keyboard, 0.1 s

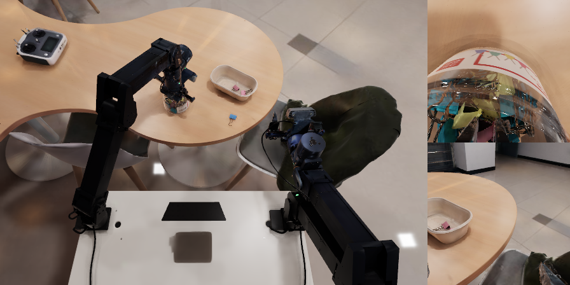R 256 671 477, -4 15 99, 100 0 4, 87. L -129 792 623, -4 100 3, 80 5 -60, 14. Camera 826, 2 87 49, 100 -3 0

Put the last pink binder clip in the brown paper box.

L> a1 r4 x7
